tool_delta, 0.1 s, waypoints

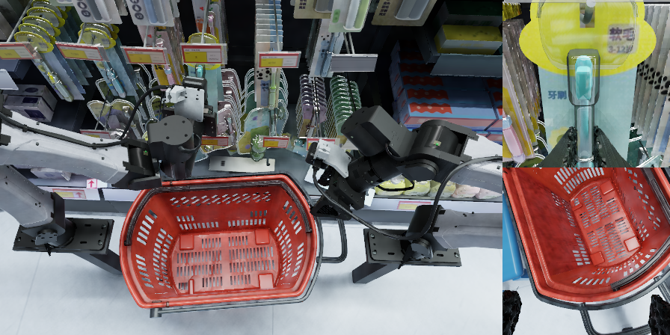R 149 654 261, -57 82 -7, 32 30 90, 82. L -95 574 463, 16 5 99, 99 3 -16, 14. Camera 1222, 1 90 44, 100 -2 0

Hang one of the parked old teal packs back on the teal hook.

R500500500500500499499 L509498487503500498486
